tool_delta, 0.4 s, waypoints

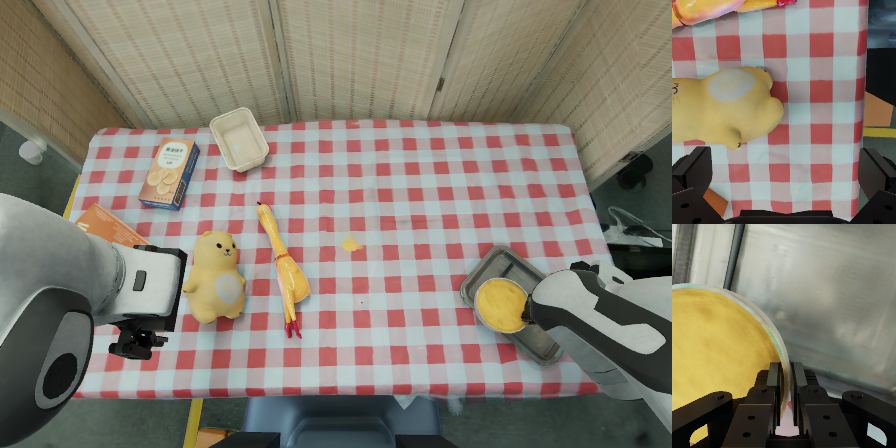R 391 770 105, -16 98 10, 86 19 -48, 7. L -265 545 91, 0 100 1, -2 1 -100, 85. Camera 864, -2 92 38, 100 2 0

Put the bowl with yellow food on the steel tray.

R525557491500499500493
